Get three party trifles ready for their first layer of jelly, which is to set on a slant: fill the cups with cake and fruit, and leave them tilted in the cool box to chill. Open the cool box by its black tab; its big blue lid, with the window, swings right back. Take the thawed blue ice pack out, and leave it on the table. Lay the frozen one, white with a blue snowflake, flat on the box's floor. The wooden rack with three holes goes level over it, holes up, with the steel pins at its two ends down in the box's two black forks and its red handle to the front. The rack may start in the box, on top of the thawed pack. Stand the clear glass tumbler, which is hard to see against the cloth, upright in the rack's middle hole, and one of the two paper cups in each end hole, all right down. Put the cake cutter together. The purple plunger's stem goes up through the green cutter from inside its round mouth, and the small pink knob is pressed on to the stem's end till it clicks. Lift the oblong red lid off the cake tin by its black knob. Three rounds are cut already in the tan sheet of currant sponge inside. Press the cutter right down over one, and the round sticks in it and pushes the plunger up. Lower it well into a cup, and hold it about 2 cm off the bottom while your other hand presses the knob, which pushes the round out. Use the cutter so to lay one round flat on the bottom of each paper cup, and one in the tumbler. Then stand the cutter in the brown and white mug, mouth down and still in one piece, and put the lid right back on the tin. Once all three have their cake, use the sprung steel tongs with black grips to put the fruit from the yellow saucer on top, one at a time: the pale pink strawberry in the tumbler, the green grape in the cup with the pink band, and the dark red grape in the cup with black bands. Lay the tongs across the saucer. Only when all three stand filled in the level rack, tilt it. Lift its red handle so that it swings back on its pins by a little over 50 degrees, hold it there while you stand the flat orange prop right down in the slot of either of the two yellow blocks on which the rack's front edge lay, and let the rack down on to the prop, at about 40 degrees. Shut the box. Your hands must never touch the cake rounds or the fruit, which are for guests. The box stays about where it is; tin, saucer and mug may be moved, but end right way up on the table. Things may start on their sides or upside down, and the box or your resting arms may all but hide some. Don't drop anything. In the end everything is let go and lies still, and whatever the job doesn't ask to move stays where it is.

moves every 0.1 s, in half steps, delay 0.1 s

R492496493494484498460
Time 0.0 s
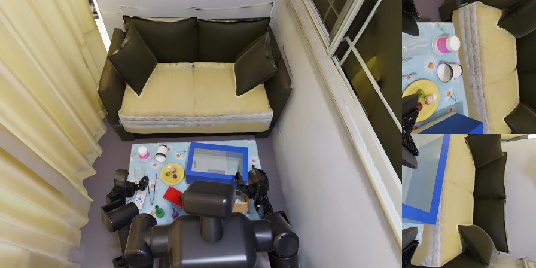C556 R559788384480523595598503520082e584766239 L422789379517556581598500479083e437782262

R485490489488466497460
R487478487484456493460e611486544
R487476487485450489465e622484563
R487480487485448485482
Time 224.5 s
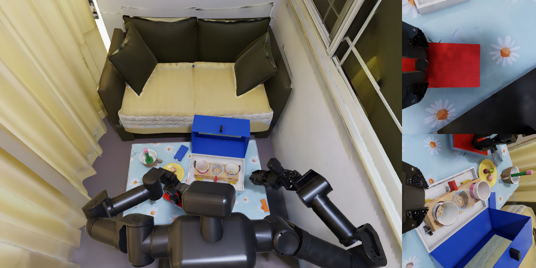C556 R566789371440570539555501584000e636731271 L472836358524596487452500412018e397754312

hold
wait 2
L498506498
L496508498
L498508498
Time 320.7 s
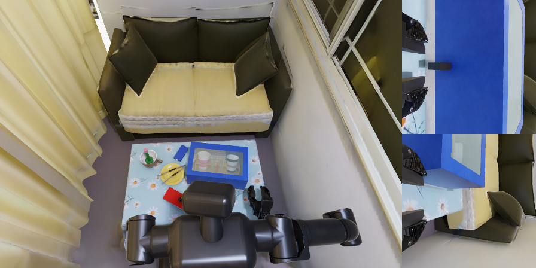C556 R577813368504536593600501495037e636737296 L522835367511542590599500488035e433784293

L502496504
L502496504
L502496504
L502496504
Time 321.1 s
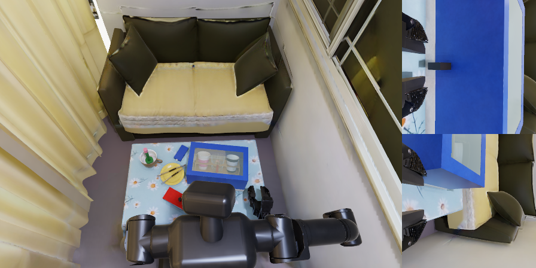C556 R577813368504536593600501495037e636737296 L522835367511542590599500488035e433784293

L502496502
L502496502
hold
hold
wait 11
done
